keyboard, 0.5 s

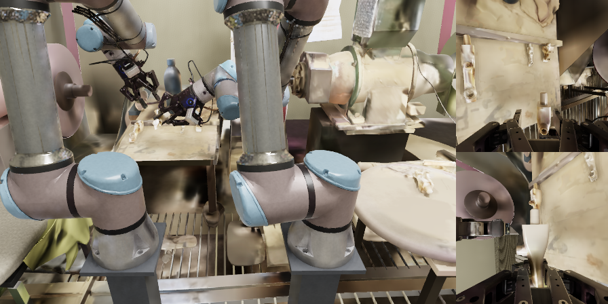R -240 432 1028, -82 56 7, 56 83 -5, 23. L -278 391 1096, 48 88 -2, 87 -48 -8, 53. Camera 565, 0 48 88, 100 1 0

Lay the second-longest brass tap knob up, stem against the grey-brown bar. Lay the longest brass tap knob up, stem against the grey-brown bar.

R> x23 L> f1 w1
